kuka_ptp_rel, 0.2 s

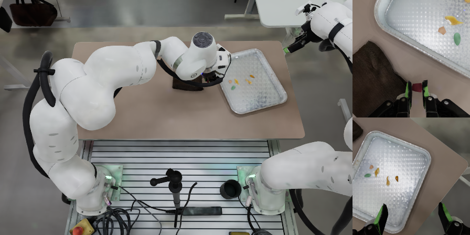R joints 20 -20 -33 -131 13 127 -60, 514 -486 233, 32 29 -90, 67 -74 0, 87. L joints -42 23 -9 -104 7 141 -12, 446 -145 74, 18 -19 -96, -66 -75 2, 21. Camera -164 10 971, 42 1 -91, 0 -100 -1

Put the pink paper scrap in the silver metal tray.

R: GRIP(87.2)
L: PTP_REL {A1 -2.23, A2 2.69, A3 0.01, A4 3.27, A5 1.75, A6 0.27, A7 -1.99}
L: GRIP(0.2)
